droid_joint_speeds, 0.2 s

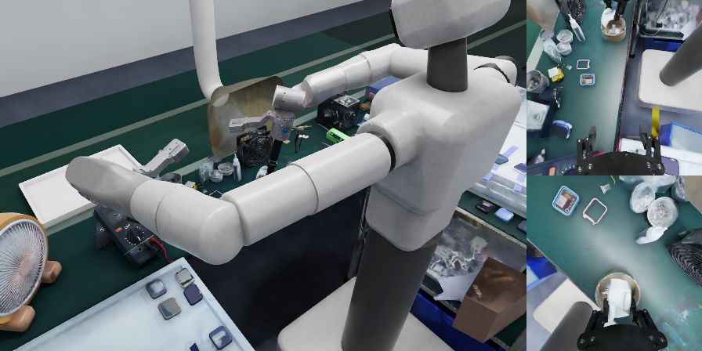R joints 80 3 -95 -76 134 56 -54, 414 92 85, 14 15 -98, 72 -70 0, 33. L joints -110 87 126 -75 -42 -11 -80, 356 430 151, 11 -61 -79, -99 -16 -1, 70. Camera -321 717 847, 60 -49 -63, -63 -77 0

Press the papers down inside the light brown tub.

[0.00, 0.00, 0.00, 0.00, 0.00, 0.00, 0.00, 0.65, 0.00, 0.00, 0.00, 0.00, 0.00, 0.00, 0.00, 0.00]
